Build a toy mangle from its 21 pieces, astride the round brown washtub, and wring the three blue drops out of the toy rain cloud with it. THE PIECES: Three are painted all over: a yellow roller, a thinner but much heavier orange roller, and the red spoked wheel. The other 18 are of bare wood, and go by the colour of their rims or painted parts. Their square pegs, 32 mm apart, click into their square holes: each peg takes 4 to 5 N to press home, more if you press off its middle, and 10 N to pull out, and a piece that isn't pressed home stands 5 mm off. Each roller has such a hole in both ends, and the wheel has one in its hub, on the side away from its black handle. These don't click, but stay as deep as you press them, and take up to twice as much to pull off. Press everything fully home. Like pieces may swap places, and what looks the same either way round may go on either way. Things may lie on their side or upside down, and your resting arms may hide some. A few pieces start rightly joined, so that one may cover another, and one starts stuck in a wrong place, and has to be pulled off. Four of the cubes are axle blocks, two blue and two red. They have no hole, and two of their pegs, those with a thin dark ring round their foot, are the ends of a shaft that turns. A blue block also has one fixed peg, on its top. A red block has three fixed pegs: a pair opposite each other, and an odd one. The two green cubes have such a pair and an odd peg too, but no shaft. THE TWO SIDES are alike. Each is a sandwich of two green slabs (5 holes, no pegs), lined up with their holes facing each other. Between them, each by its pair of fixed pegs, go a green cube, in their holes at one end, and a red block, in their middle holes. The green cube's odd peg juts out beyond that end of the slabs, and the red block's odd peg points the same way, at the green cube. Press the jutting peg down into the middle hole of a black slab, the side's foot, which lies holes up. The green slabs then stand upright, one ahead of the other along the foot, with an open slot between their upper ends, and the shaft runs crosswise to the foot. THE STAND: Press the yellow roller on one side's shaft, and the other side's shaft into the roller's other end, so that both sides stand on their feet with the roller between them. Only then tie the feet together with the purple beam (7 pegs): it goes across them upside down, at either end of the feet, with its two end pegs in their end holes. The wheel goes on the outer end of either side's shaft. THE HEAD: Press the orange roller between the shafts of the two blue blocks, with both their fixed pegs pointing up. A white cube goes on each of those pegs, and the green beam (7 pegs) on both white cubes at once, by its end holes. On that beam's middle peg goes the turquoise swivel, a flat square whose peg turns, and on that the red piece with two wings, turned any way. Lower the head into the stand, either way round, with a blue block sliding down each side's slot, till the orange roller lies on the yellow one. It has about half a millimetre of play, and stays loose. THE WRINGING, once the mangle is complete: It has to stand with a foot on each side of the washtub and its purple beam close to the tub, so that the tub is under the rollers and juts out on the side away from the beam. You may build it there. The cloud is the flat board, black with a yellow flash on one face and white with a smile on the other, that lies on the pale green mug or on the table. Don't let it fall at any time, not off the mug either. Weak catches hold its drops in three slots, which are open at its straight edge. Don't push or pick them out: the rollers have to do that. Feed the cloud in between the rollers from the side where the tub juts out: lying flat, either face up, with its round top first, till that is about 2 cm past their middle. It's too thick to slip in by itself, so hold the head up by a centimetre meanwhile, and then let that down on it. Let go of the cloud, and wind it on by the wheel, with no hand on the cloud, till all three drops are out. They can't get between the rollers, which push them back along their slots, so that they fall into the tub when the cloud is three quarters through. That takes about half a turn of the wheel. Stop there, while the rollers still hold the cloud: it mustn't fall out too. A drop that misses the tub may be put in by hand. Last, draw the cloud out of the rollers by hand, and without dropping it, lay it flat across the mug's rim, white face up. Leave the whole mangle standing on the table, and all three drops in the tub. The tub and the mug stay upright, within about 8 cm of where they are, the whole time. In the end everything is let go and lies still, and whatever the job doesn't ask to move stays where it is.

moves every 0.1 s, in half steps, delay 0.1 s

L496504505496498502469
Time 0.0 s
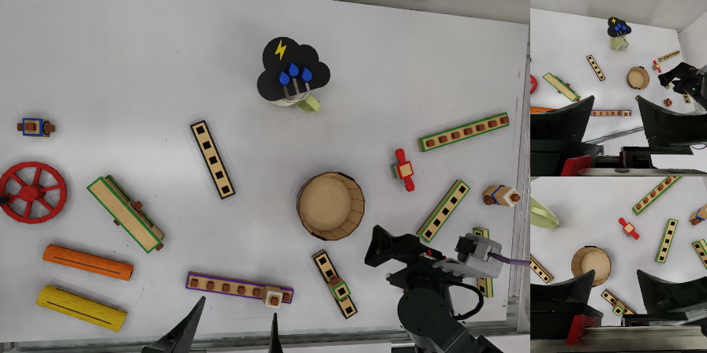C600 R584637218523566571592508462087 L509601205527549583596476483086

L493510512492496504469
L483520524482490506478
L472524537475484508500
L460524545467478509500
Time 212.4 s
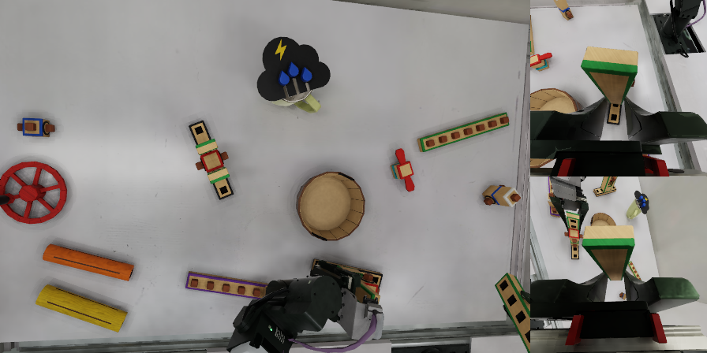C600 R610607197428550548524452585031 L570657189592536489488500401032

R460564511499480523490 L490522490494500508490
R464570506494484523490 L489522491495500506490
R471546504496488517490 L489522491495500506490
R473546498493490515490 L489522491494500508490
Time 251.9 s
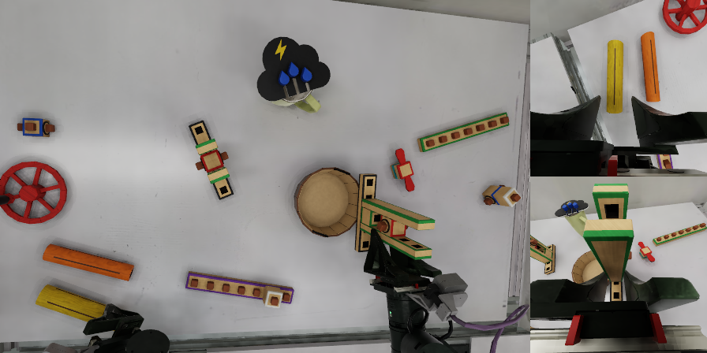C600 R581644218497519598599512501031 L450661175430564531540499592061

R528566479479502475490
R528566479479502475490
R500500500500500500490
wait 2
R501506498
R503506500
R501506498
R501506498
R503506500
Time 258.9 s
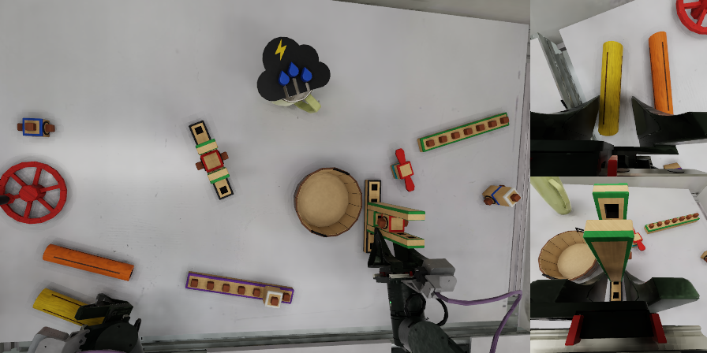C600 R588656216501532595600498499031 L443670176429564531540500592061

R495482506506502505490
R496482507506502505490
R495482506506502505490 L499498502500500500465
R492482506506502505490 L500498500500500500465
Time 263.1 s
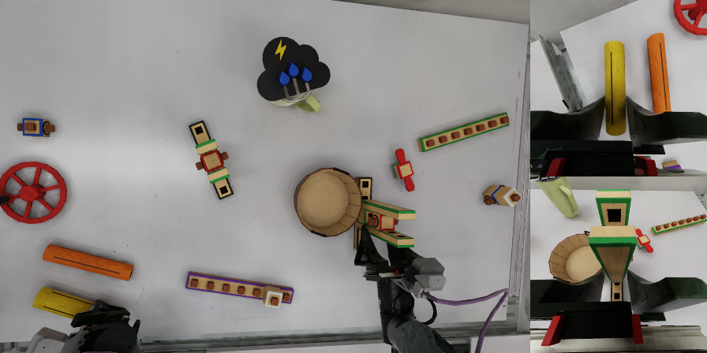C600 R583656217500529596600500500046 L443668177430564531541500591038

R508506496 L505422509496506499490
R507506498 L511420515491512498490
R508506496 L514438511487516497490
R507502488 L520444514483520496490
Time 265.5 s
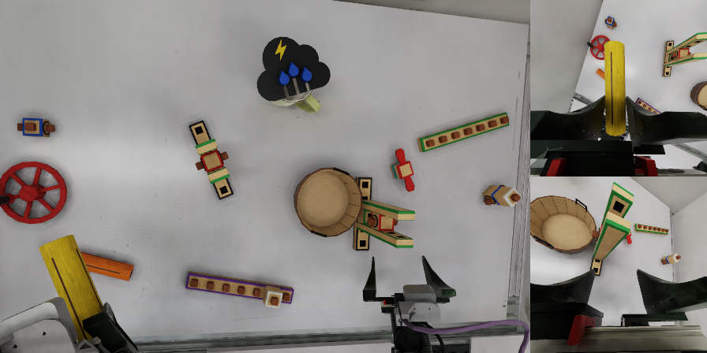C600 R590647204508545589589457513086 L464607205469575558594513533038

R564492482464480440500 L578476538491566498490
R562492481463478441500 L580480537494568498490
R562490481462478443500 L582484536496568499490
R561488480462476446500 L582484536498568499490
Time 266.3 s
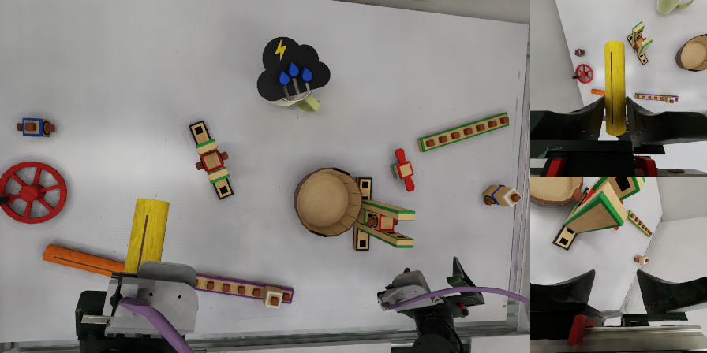C600 R602641202517564575558432545086 L482600216501578562596517477038

R551494472450468459500 L592494539508568496490
R546500473452470464500 L588492538512562495490
R538506472459474469500 L579492533514554493490
R533510475462476474500 L571490530514546493490
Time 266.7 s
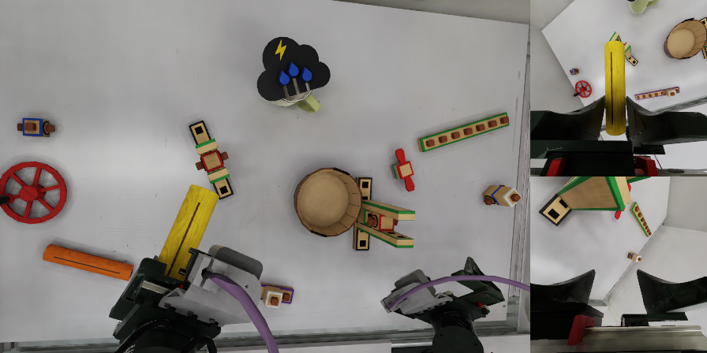C600 R607638201518574565542435563086 L491601220516579559586518452038

R529510477467478478500 L565490528512540492490
R526506480470482483500 L559492525512536492490
R522506482476484485500 L556492523510532490490
R521506484477486487500 L553492520512530489490
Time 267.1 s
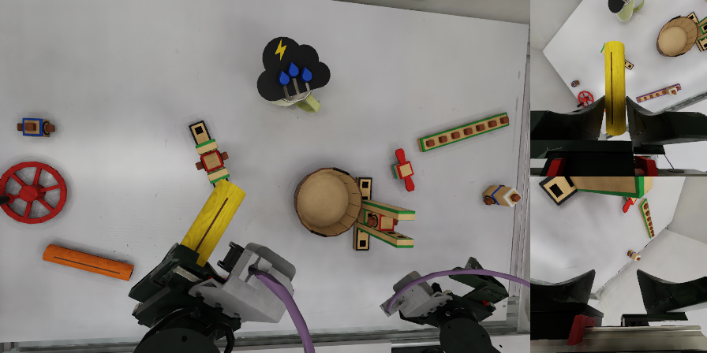C600 R609638199518580557532440574086 L496601222524578557578520441038

R521506484479488488500 L553492517510528490490
R520506485480490489500 L549492516510524490490
R516506487486494491500 L540494512508518491490
R512510489492498494500 L531494510506512489490
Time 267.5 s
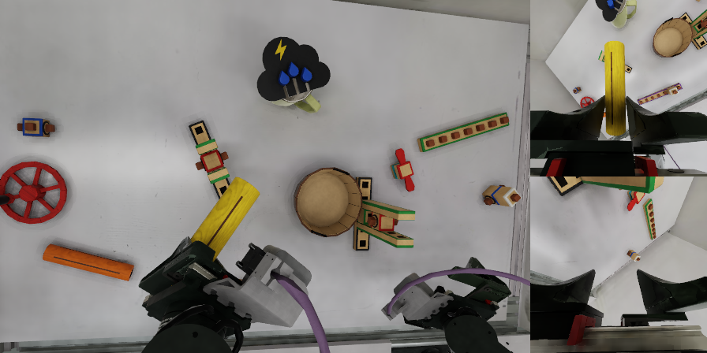C600 R610637198518583553527444578086 L499601224528577557573521435038

R513510490494500495500 L528494507503510490490
R512510492495500493500 L529494506503510490490
R512510492495500493500 L529494506503510490490
R512510492495500493500 L529494506503510490490
R513510490495500493500 L529494506503510490490
R513510490495500493500 L529494506503510490490
R513510490495500493500 L526494506505508491490
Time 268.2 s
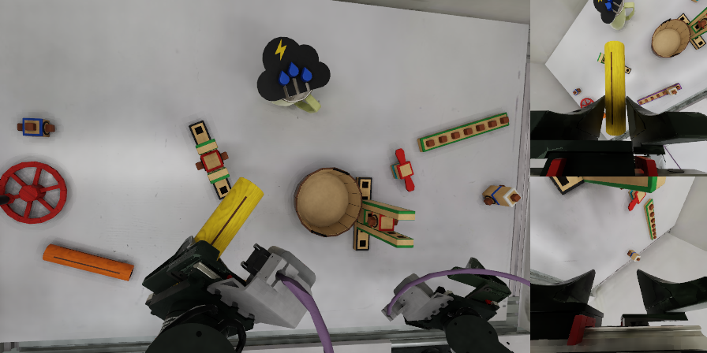C600 R610637198518583552527445579086 L500601224530577557573520434038

R515510491495500493500 L521494506504506493490
R515510491495502493500 L512496505504504495490
R513510490495500493500 L507500504
R512510492495500493500 L506500502
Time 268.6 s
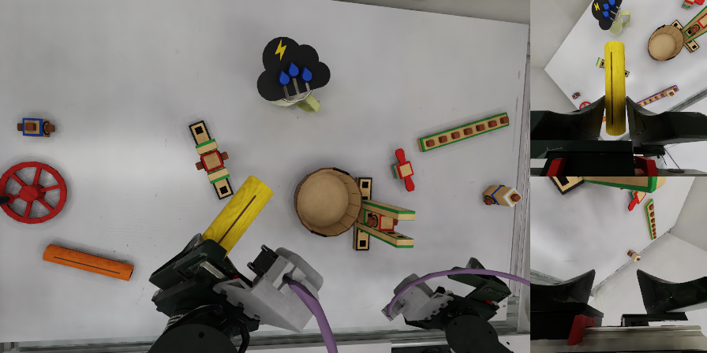C600 R610637198518583552527445579086 L502600225534575557572519433038

R512510492495500493500 L504502501
R512510492495500493500 L503502500
R512510492494500495500
R512510492495500493500 L503502500
R512510492495500493500 L503502500
R512510492495500493500 L504502498
R512510492495500493500 L504502498
R512510492495500493500 L503502500
R512510492494500495500
R517506488481490492500 L528510507503518500490
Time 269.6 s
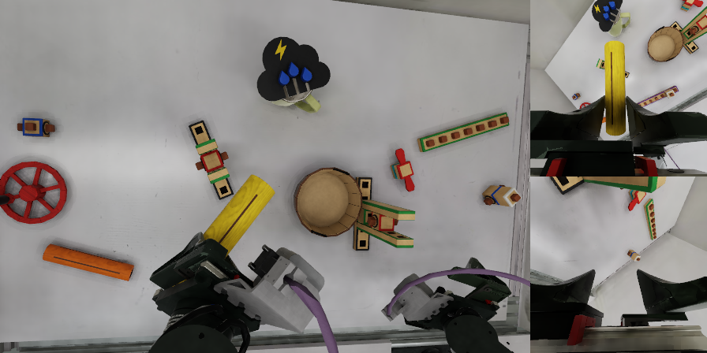C600 R610637198518583552527445579086 L502600225534574558571519433038

R521502484468480489500 L553516515507534501490
R521498481455472492500 L573528521510550500490
R511490483452466499500 L583538524513556500490
R501488483450462508500 L584548520516558500490
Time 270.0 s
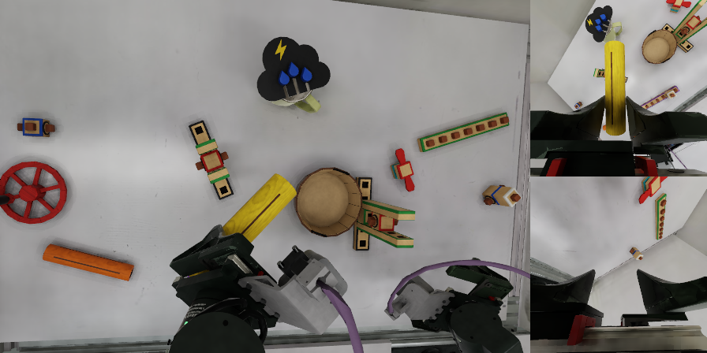C600 R614638197520589542519455587086 L509601227542572555561522424038

R496492479450458513500 L587554517516560500490
R488496480449458521500 L588558513518560500490
R482496480453460526500 L586560511520558498490
R478498482463468524500 L565550506517544496490
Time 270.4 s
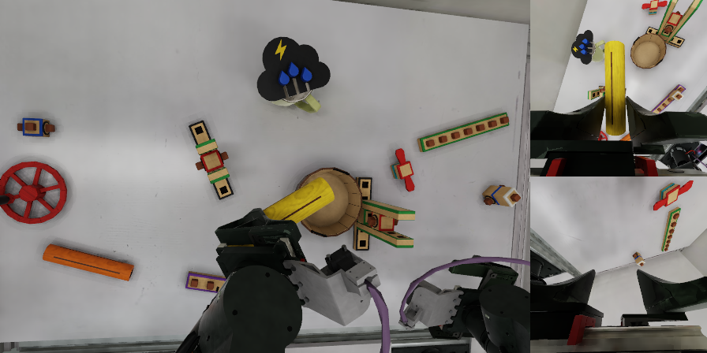C600 R615636196511596524508475597086 L521609229556570545538527412038

R474498484469470529500 L558554501517542496490
R470498486471472533500 L557558497518540494490
R471494492472476534500 L555562493515538494490
R466494498475478539500 L550572487515536494490
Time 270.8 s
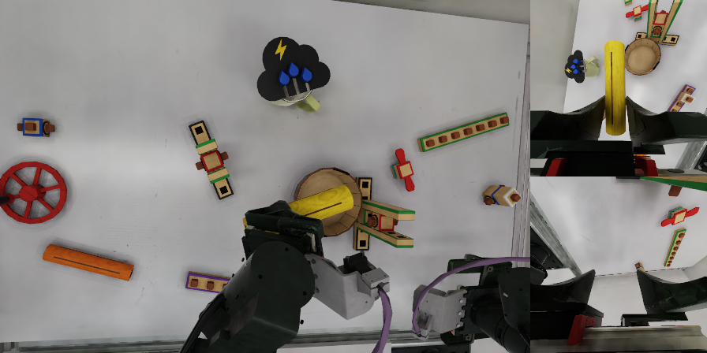C600 R614637196499599510498490599086 L529618229564567538521532408038

R460494498477478543500 L550572484516536493490
R460494498479480542500 L542570483514532493490
R457492506482482547500 L535570479514530493490
R451490512484484551500 L531570478514526493490
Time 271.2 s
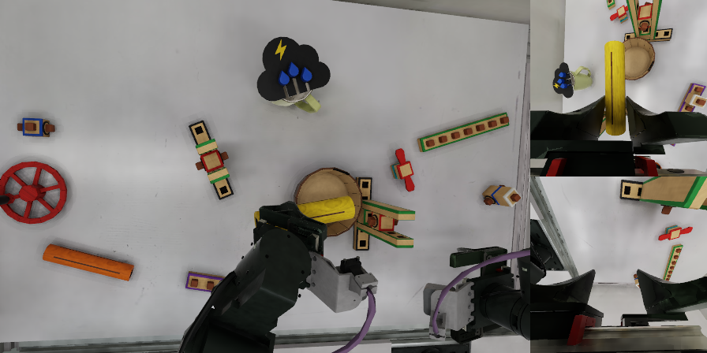C600 R611637198484599501492498600086 L535630227570564531507536407038

R457488509488488547500 L525562479511522493490
R450486516491490552500 L517562476507518495490
R445484522492492558500 L514556480508516494490
R444484537492496566500 L510554482505512494490
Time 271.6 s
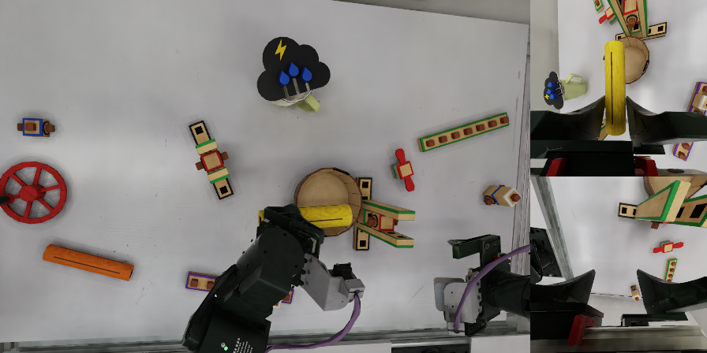C600 R608637202466594495489501599086 L538640224574562527500540408038

R442484546494500570500 L506552479503510497490
R441482550497504573500 L507534485503506497490
R440478554500506572500 L506524487503506497490
R441478563504510573500 L505518488
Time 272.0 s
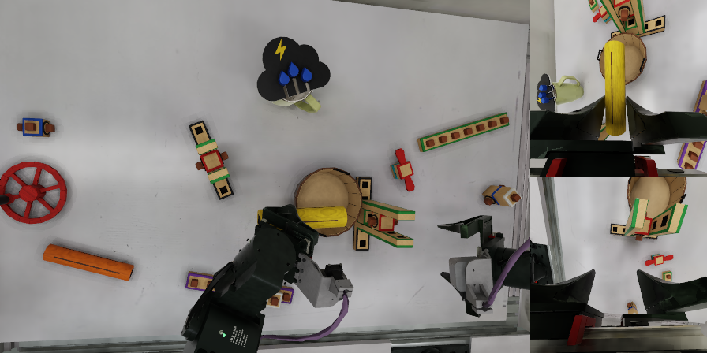C600 R604639209444582492491503599086 L538646223575561527498542410038

R442480571506514572500 L500516487
R438488560505514566500 L501516486
R437490552506512556500 L500518484496504499490
R440490539505510548500 L500520482494504501490
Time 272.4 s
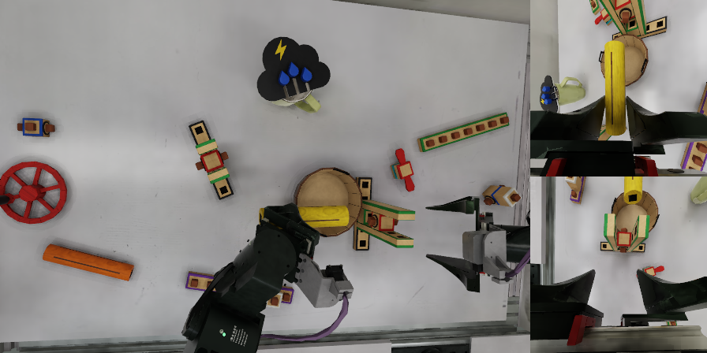C600 R598641217425566496496502600086 L539646224576559527498544410038

R452490520501508537500 L500520482494504501490
R457496509497506529500 L500520482494504501490
R460500501495504525500 L498520480494504501490
R460502498495502522500 L497520482494504501490
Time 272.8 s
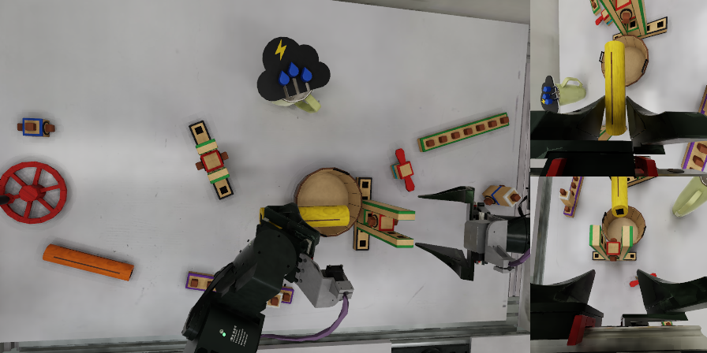C600 R595641221418557501500498600086 L539645224576559528498545411038

R460500495495500519500 L497520482494504501490
R467494496496500517500 L498520480494504501490
R468496495495500516500 L500520482493504499490
R469498493495502516500 L500520482493504499490
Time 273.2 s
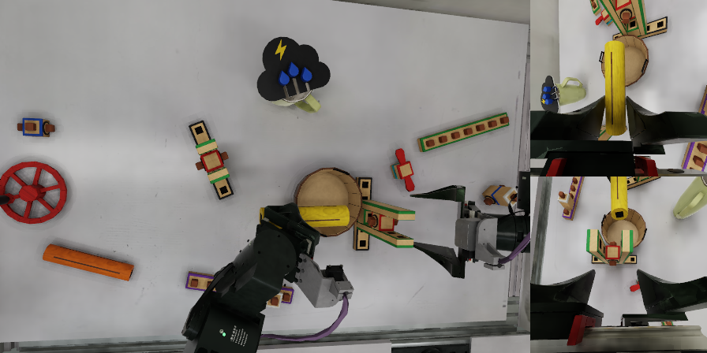C600 R592643222417556501500499600086 L539646224576559528498545411038

R471498492495500516500 L498520480493504499490
R471496492495500516500 L500520482494504501490
R472490493496500517500 L500520482493504502490
R475490493495500516500 L498520480493504502490
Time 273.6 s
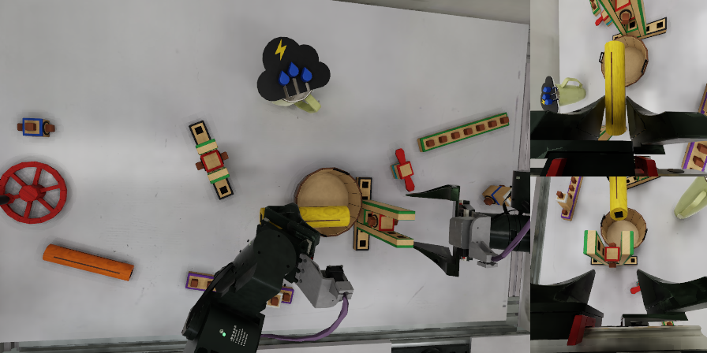C600 R591645222417556501500499600086 L539646224576559527497545411038

R476490488495500516500 L497520482493504502490
R478488489495500516500 L497520482494504501490
R478488489495500516500 L497520482493504502490
R478486489495500516500 L498520480493504502490
